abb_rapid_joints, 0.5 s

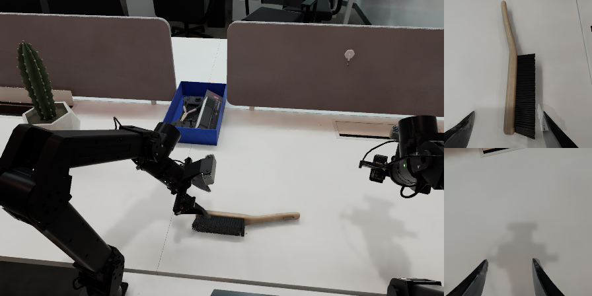R joints 4 55 49 -44 12 15, 272 -316 168, 61 -16 -78, -25 -97 0, 49. L joints -17 78 46 -39 38 66, 226 123 86, 2 -67 -74, -100 -2 -1, 71. Camera -276 26 698, 75 8 -65, 11 -99 0
T_ROB_R: MoveAbsJ [4.2,54.6,48.6,-44.0,12.4,15.3], vmax, fine, tool0;
T_ROB_R: g_MoveTo 49.5;
T_ROB_L: MoveAbsJ [-17.4,78.2,45.7,-39.0,37.7,66.4], vmax, fine, tool0;
T_ROB_L: g_MoveTo 71.2;

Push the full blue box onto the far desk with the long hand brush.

T_ROB_R: g_MoveTo 50.2;
T_ROB_L: MoveAbsJ [-18.7,77.7,44.5,-40.1,37.9,67.3], vmax, fine, tool0;
T_ROB_L: g_MoveTo 72.4;
